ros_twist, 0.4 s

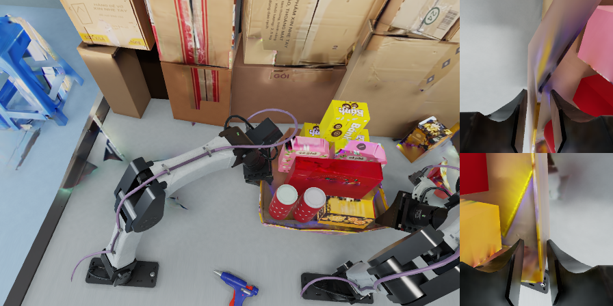R 173 -425 126, 45 37 -81, 0 -91 -41, 27. L 271 -86 121, 21 -37 -91, 2 -92 38, 27. Camera -98 15 901, 51 1 -86, 6 -100 3

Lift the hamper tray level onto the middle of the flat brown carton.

right_twist: {linear: {x: 0.000, y: -0.033, z: 0.061}, angular: {x: 0.00, y: 0.01, z: 0.00}}
right_gripper: {position: 0.032}
left_twist: {linear: {x: -0.015, y: 0.012, z: 0.033}, angular: {x: -0.04, y: 0.09, z: 0.02}}
left_gripper: {position: 0.032}
